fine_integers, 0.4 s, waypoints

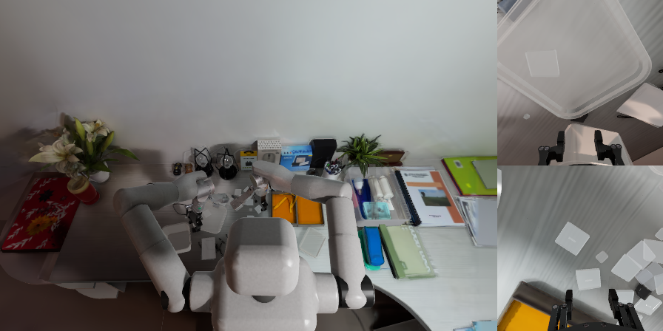R 458 -14 49, 0 0 -100, 85 53 0, 47. L 352 292 55, -19 27 -95, -83 -56 1, 39. Camera -140 40 1234, 57 0 -82, -1 -100 0
45793,-1432,4931,-15187,-27496,-68,4701,35224,29245,5538,-26126,13890,4411,3895

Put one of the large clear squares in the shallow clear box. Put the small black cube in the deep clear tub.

45684,-1490,1260,-15636,-27199,-72,5190,34227,30428,1512,-26007,14055,4314,3802
